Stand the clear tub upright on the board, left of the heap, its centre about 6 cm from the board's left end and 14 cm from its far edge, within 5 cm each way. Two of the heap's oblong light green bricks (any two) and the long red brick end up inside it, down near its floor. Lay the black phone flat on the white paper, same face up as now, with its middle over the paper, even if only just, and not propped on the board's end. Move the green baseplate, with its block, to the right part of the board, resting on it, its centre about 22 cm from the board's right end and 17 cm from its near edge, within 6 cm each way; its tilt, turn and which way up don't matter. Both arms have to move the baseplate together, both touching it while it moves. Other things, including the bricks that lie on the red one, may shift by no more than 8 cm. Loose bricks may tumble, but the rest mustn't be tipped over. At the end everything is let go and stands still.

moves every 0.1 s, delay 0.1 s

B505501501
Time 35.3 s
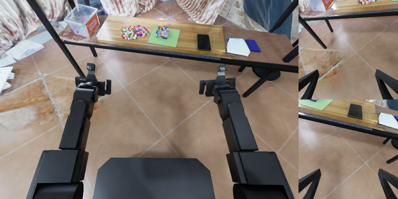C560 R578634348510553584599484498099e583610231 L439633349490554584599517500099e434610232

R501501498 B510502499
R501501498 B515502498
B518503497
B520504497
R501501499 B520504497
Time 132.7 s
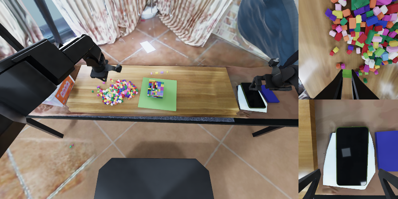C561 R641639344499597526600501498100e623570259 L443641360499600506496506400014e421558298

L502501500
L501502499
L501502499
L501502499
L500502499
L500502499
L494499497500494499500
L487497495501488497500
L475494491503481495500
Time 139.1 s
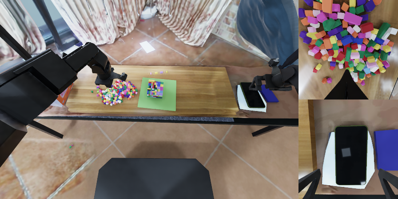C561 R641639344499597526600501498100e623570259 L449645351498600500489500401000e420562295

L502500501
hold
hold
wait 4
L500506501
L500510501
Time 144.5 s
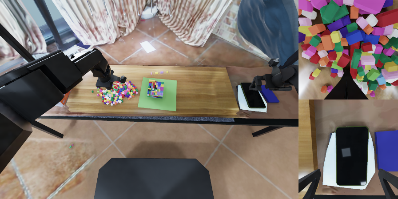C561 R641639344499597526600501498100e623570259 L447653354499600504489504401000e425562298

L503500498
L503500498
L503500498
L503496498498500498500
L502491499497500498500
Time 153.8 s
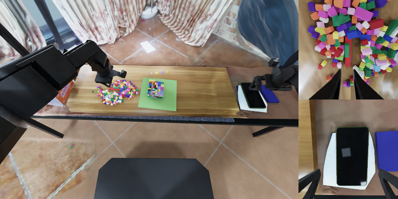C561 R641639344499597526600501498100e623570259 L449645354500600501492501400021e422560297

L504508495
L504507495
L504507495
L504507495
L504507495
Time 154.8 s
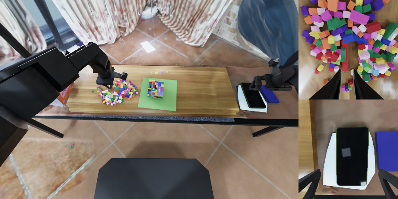C561 R641639344499597526600501498100e623570259 L450647353500600500490500400021e423560298

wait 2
L498503502500501500500
L495505505500503500500
L494506505
L496501508
L498499508
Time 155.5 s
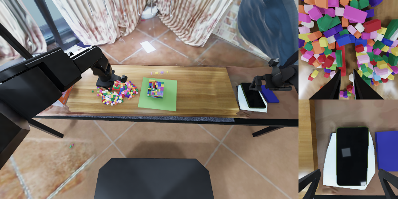C561 R641639344499597526600501498100e623570259 L449651352500600499487499401021e425560299

L498501506
L498502506
L498504504
L498504503
L497505500
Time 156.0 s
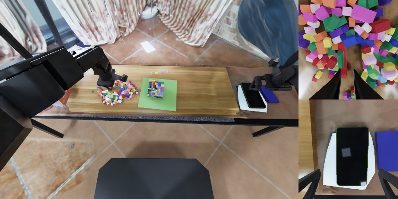C561 R641639344499597526600501498100e623570259 L450651354501600500487501401021e427559300

L497505499
L497505499
L497505498
L496505498
L497505498
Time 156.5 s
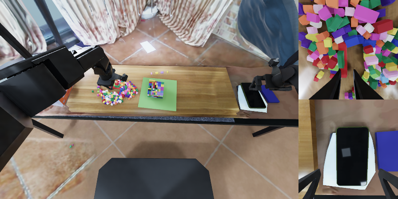C561 R641639344499597526600501498100e623570259 L450651355501600501487501401021e428559300

L497505498
L497505498
L497505498
L497505498
L496505498
L496505497
L496505497
L497505497
L498505497
L497504496
L497504494
L497504492
L497505489
L497505488
L497505488
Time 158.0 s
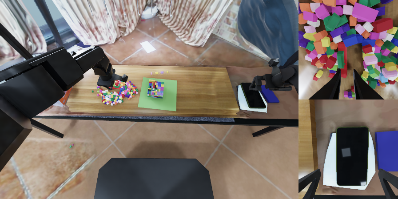C561 R641639344499597526600501498100e623570259 L449651354498600502487502401021e426560299

L497505490
L497505491
L497502492
L496499493
L496498496
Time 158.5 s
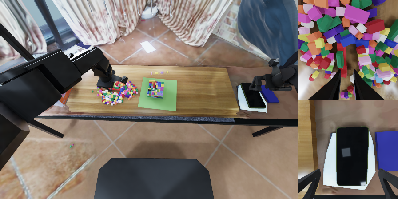C561 R641639344499597526600501498100e623570259 L449651352498600501487501401021e424561298

L497496499
L498496504
L499497507
L497497508
L497497509
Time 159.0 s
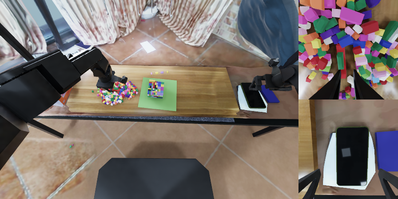C561 R641639344499597526600501498100e623570259 L449651351500600499487499401021e424561298

L498498508
L498498507
L498499505
L498499504
L498499504
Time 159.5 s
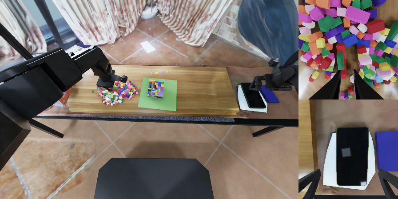C561 R641639344499597526600501498100e623570259 L450651352500600500487500401021e425560299

L498499503
L497499503
L498499503
L498499503
L499499502
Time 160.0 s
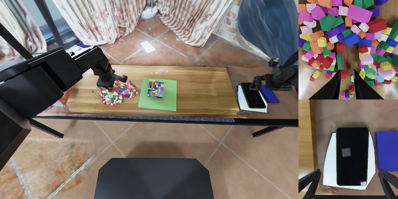C561 R641639344499597526600501498100e623570259 L449651353500600500487500401021e426560299

hold
hold
L500499501501500500512
L500498501501500500512
L501499501500500499507
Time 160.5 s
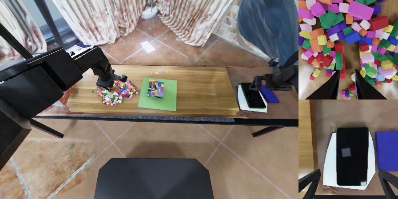C561 R641639344499597526600501498100e623570259 L449651353498600500487500401032e426560299

L501500501
L500501503
L499502503
L499504502
L501506501
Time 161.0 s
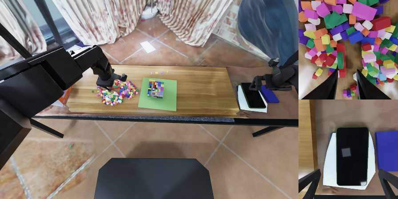C561 R641639344499597526600501498100e623570259 L449651354500600501488501401032e426559300

L501505501
L501505500
L500505498
L500505498
L500505497
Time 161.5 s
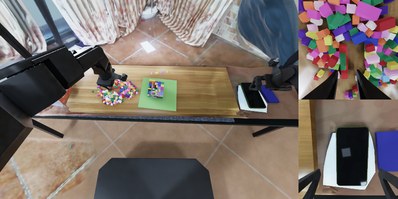C561 R641639344499597526600501498100e623570259 L449651355500600501488501401032e428559301

L500505497
L501504497
L500504498
L501504498
L500504498
L500504497
L500504497
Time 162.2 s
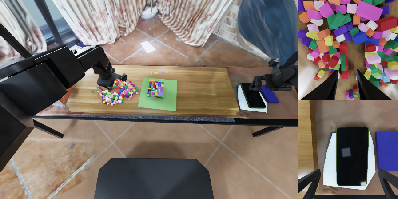C561 R641639344499597526600501498100e623570259 L449651355500600501487501401032e429558301

L500504497
L500504497
L500503497
L500503498500498500508
L500502500500497499508
L500503501499497498505
L497502503
L497502506
L496502506
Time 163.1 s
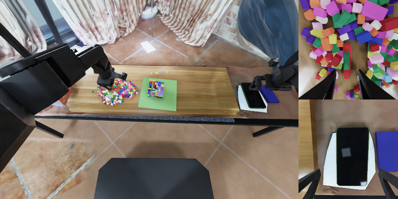C561 R641639344499597526600501498100e623570259 L449651357502600501490501401039e430558302

L495502504
L495502502
L495499501
L495496500
L497494500500499501495
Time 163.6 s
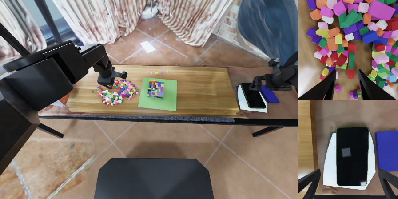C561 R641639344499597526600501498100e623570259 L449651358500600501490501401039e433556304

L499493500500500499495
L499494501501500499492
L499495501502499499492
L501498500501499498492
L500499500
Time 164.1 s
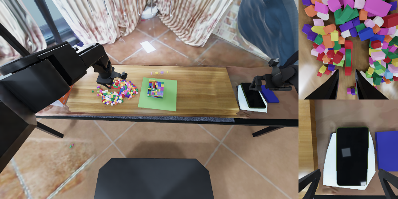C561 R641639344499597526600501498100e623570259 L448651356498600500490500400025e431557302

L499499503
L499500503
L498501503
L497502502
L498502502
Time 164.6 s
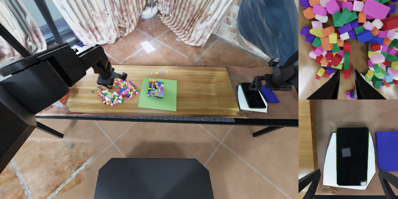C561 R641639344499597526600501498100e623570259 L448652356500600500491500400025e431558302

L500501502
L500500502
L499499502
L499499502
L499498502
L499498503
L500498503
L499498502
L500498502
L501498503
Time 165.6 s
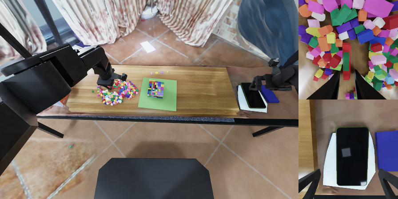C561 R641639344499597526600501498100e623570259 L448653356499600500491500400025e432558302

L500499502
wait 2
L500499502500500500495
L500499502500500500495
L500499503501500500492
L500499502501500500492
L500499501500500500493
